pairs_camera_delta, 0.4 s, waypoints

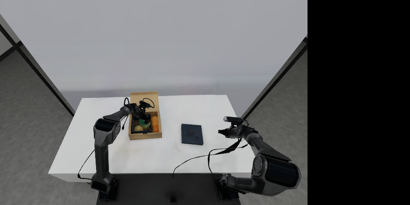R 457 195 859, 10 26 96, -98 -11 14, 7. L -69 111 1025, 30 35 89, -74 -50 45, 89. Camera 966, -3 -64 -76

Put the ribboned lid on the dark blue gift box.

R: position x=+0 y=+0 z=+0 | L: position x=+55 y=+9 z=-23 rotation rx=+0.0 ry=+2.8 rz=+3.5 grip=-11
